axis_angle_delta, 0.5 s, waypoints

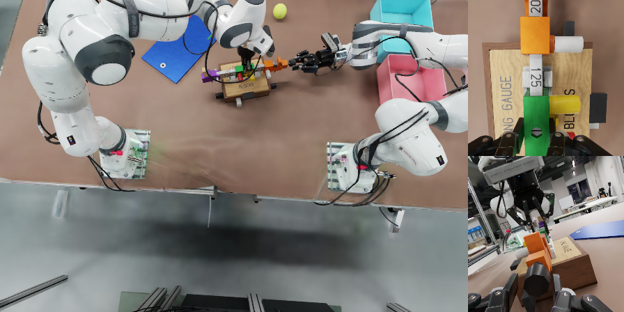R 397 -224 103, -26 96 -4, 91 23 -35, 42. L 347 -7 132, 0 1 -100, -97 -24 0, 28. Camera -246 9 1035, 22 1 -98, 6 -100 0

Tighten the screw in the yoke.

right position: 0.1 0.5 0.6; rotation: 0.33 -0.94 -0.02 34.1; gripper: 4.1
left position: 0.0 0.0 -0.1; rotation: 0.91 -0.29 -0.30 0.3; gripper: 0.0
